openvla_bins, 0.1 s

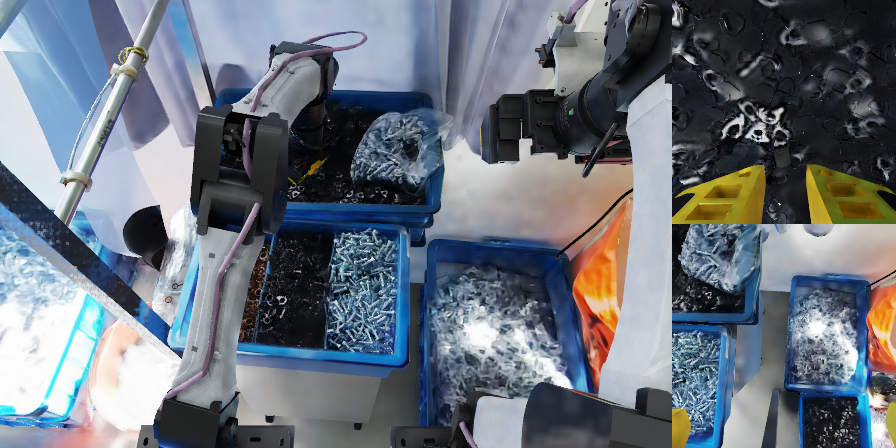R 229 -86 519, 2 8 100, 100 -1 -2, 94. L -60 -95 872, -9 54 84, 67 -59 45, 22. Camera 710, 0 -55 -83

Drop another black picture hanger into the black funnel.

128 128 128 128 128 128 255 128 129 128 128 128 128 56
